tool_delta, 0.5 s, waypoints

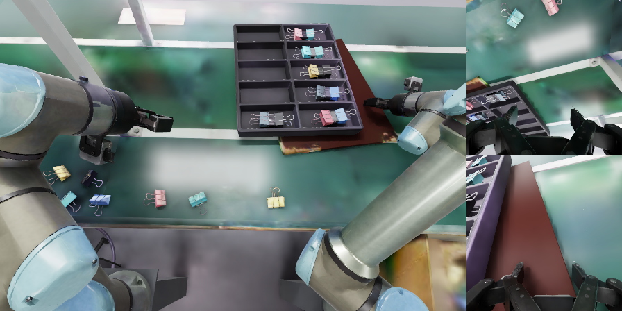R 562 732 588, -15 78 61, 98 21 -4, 73. L -176 436 315, 21 82 53, -93 0 36, 80. Camera 748, 1 90 44, 100 -1 0

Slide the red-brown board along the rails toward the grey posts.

R504484498500500500501 L500500500500500500501
